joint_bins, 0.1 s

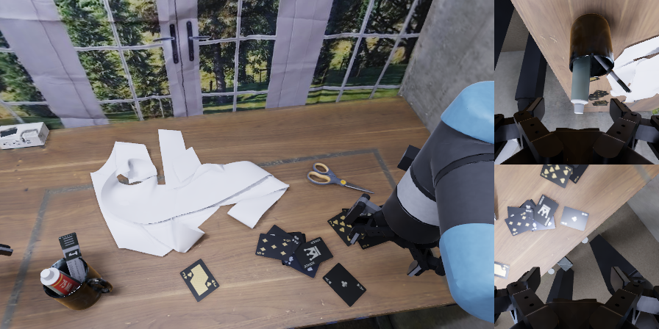R joints -205 -116 116 -88 -89 18, 327 -247 305, -1 2 -100, -68 -73 -1, 85. L joints -155 -72 96 -79 -132 -44, 432 421 203, -10 -79 -61, 99 -13 0, 79. Camera 163 -4 775, 62 -10 -78, -15 -99 0

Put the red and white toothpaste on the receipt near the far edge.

128 128 128 128 128 128 255 127 128 131 124 128 125 199
